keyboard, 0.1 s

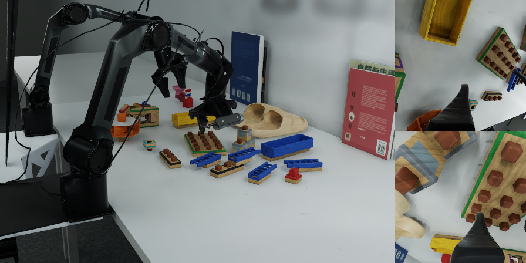R 42 386 1248, -10 88 46, -90 12 -42, 46. L -70 311 1414, 30 84 -45, 67 -53 -52, 70. Camera 451, 0 30 95, 100 -1 0

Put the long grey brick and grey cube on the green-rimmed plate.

R> d3 r2 s1 q4 l2 z2 L> d4 f2 w7 i4 e1 x1
